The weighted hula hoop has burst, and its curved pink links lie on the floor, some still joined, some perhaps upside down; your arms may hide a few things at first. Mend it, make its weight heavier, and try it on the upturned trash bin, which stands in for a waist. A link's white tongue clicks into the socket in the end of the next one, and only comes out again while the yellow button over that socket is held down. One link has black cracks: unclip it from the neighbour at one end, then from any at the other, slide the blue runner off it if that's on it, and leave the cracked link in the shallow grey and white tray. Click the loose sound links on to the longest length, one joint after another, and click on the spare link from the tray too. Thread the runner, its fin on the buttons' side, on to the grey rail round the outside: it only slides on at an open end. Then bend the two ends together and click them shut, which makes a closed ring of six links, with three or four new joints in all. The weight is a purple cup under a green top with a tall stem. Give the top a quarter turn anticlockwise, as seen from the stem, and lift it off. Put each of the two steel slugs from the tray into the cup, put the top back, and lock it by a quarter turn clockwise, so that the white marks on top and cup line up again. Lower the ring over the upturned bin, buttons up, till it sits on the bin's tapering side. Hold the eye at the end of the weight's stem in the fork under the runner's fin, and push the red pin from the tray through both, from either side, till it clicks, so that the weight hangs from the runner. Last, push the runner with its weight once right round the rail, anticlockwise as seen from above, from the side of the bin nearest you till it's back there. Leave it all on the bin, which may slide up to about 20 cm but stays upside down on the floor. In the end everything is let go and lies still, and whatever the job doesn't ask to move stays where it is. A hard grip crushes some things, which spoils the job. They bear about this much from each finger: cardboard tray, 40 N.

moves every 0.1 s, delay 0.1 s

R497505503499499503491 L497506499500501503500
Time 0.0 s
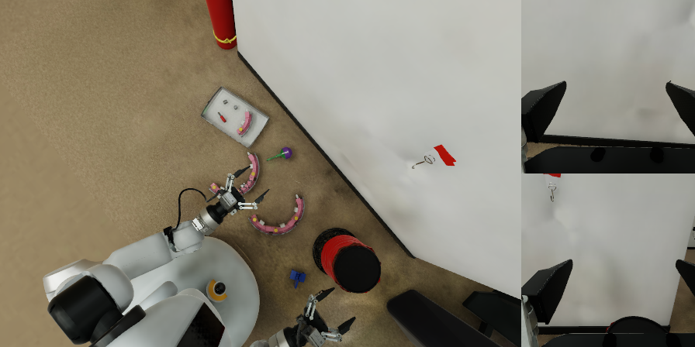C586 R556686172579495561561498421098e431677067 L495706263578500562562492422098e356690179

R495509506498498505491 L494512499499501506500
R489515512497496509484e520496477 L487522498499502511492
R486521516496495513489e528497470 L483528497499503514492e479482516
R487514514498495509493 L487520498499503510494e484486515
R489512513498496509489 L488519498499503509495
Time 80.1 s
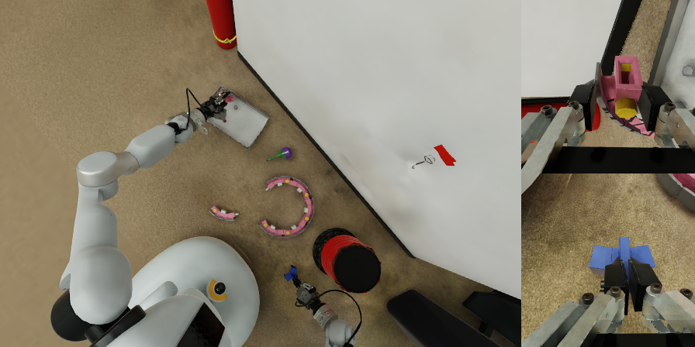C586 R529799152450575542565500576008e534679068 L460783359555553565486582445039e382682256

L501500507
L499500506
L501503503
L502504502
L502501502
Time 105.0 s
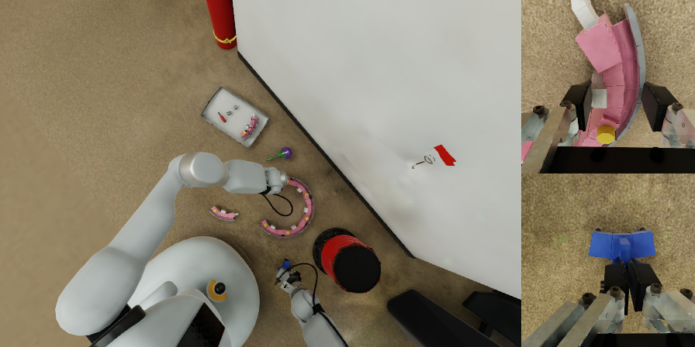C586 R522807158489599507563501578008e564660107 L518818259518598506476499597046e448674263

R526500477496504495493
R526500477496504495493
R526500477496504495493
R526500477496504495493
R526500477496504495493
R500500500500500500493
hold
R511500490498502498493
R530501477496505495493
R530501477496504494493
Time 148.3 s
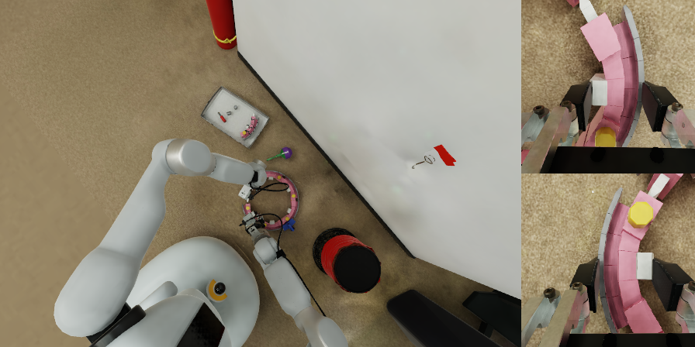C586 R479814222475591534582501557047e541691136 L483816253490599489412497548046e441665271

L498500486500496500490
L498500484499497500490
L498501484
L499501483499498500490
L499501482
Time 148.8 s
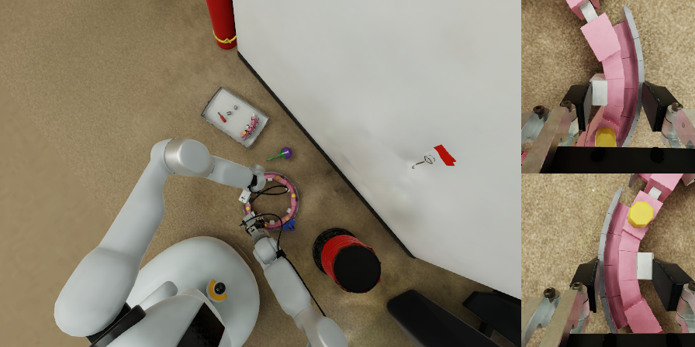C586 R480814222475591534582501557047e541691136 L483816249491599491410496543046e440665271

L499500481498499500490
R500499503 L500500483
R499498503 L500500484497500500490
R500499502 L500500489
L500500490
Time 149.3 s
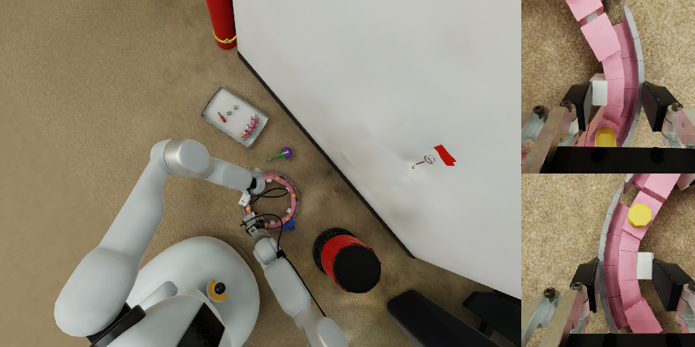C586 R480814222475591534582501557047e541691136 L483816247491599490409496541046e439666271

L500501495498502500490
L501500500498503500490
hold
R500501498 L501500501
R500501498 L501500504500502500490
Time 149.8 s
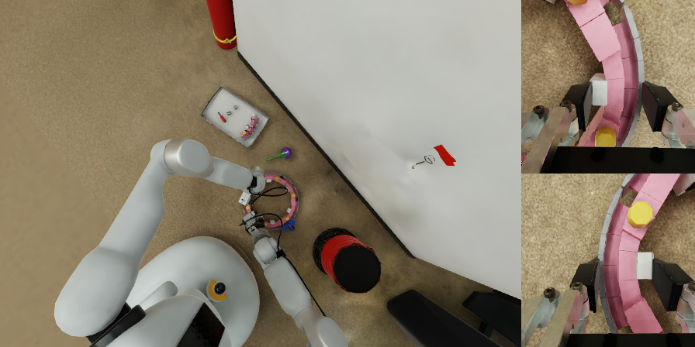C586 R479814223475590535582501557047e541691136 L483816247491599489410496543046e440666271

R501501498 L501500506
R501501497 L501500506
R500501497 L500500507500502500490
R500502497 L500500509
R501502497 L500500509
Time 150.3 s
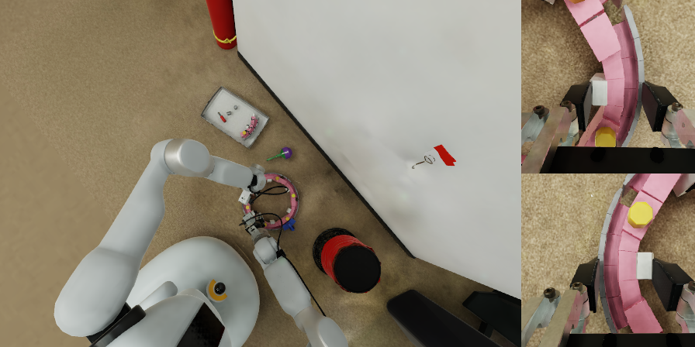C586 R479813223475590535582501557047e541691136 L483816247491599487411497545046e440666271

R501502496 L500501508
R501502496 L500501508
R501502497 L500500508
R501502497 L500500508
R500502497 L500500508
R500502497 L500500508
R500502497 L500500508
R500502497 L500500508
R500502497 L500500508
R500502497 L500500508
R500502497 L500500508
R500502497 L500500508
R500502497 L500500508
R500502497 L500500508
R500502497 L500500508
R500502497 L500500508
R500502497 L500500508
R500502497500500500514 L500500508502501500514
R500502497 L500500508
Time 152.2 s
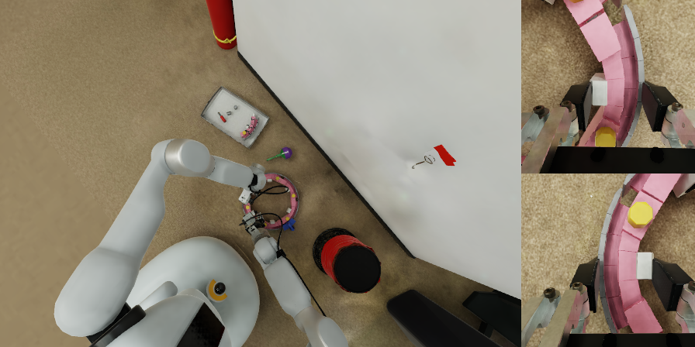C586 R480814223475590535582501557048e541691136 L483816248490599488411497546047e440665271

R500501498500500500496 L500500505501500500496
R499498504501500500490 L499500495499500500490
R499498505501500500492 L498501494499500500492
R499498504 L498501495
R500498503 L499501497
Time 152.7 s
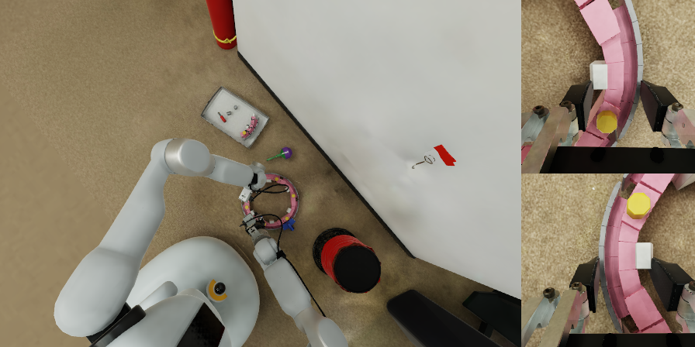C586 R479814222475591534582501557047e541691136 L483816250491599489411497546047e440665271

R500499502
hold
R500499501500500500519 L500500499500500500519
R500499501500500500519 L500500499500500500519
R500500500500500500513 L500500500500500500513
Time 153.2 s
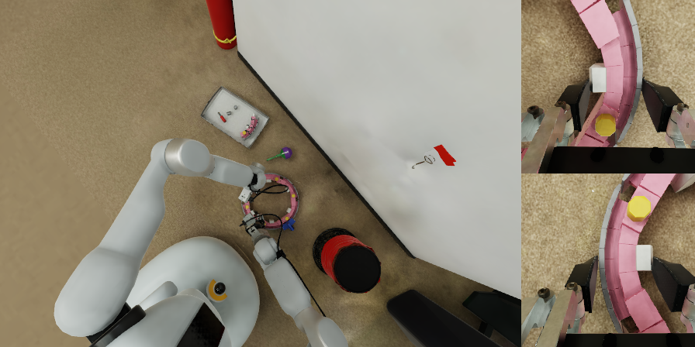C586 R480814222475590535582501557057e541691136 L483816250491599489411497546057e440665271

hold
hold
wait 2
R500499499 L500498500
R501497498 L500497500
R505487494 L502486503
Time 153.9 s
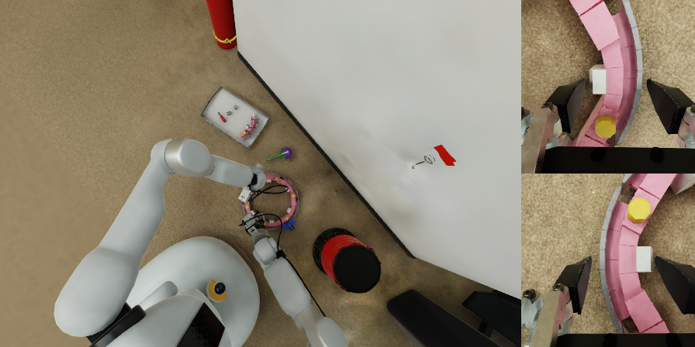C586 R479814222475590535582501558065e543690135 L483816249491599489411497546065e440664272

R509478491 L503475506
R510472490500496499500 L505471506
R509470489499492499500 L505472503
R511478490498487498500e523469513 L504482501
R512487491498483497500e519468523 L504491501
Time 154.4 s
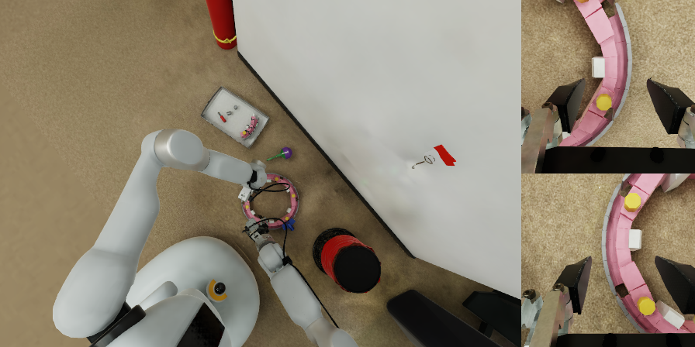C586 R484802216473592530575501566065e550682134 L483804252490599489411496546065e437657276

R513492493498482497500 L502497500
R512494493499484498500 L502498501
R511496496499489498500 L502498501
R510498496499492498500 L502498502
R507497497499491499500 L502499501
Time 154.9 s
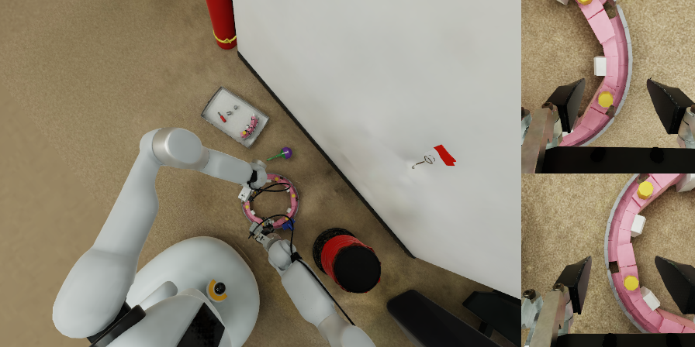C586 R488799212470593521557500582065e556671141 L483804251490599489411496546065e437656276

R508498496499491499500
R509498498500493499500
R507498497499493499500
R506498497499493499500
R504499500500496499500
